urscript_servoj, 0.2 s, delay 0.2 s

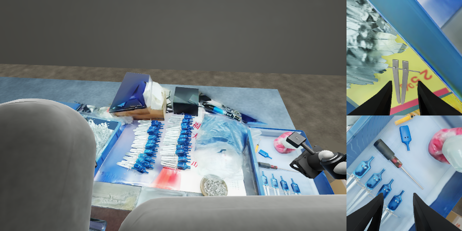R joints -11 87 -47 -111 45 19 0, 378 -383 151, 42 6 -90, 53 -83 19, 38. L joints -20 56 -50 -56 -2 8 -24, 380 517 41, 20 15 -97, -85 -46 -25, 30. Torso joints 680. Base. Camera 63 58 763, 69 3 -73, 0 -100 -4
servoj([-0.1919, 1.5233, -0.8231, -1.9410, 0.7802, 0.3322, 0.0010]) # right
rq_move(148) # right
servoj([-0.3532, 0.9845, -0.8794, -0.9835, -0.0274, 0.1443, -0.4186]) # left
rq_move(169) # left
set_torso([0.680])
set_base([0.000, 0.000, 0.0000])

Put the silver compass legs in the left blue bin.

rq_move(146) # right
servoj([-0.5238, 1.2814, -1.1112, -1.3836, 0.1619, 0.2834, -0.3859]) # left
rq_move(165) # left
set_base([0.000, 0.000, -0.0006])
